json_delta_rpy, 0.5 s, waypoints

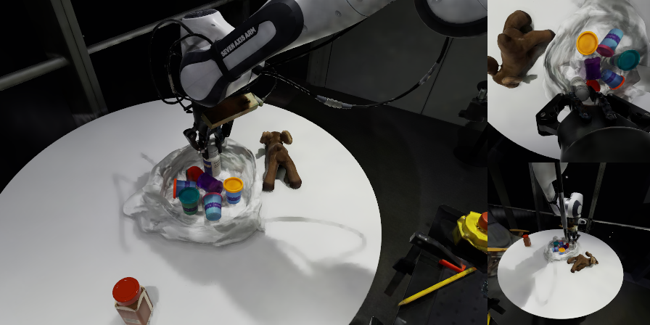R 732 6 89, -1 0 -100, 19 98 0, 39. Camera 254 444 608, 49 -58 -65, -77 -64 0

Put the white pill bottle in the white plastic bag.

{"arm": {"position": {"x": 1.6, "y": 0.1, "z": -9.9}, "rotation": {"roll": 0.1, "pitch": -0.3, "yaw": 0.0}, "grip": 0.59}}
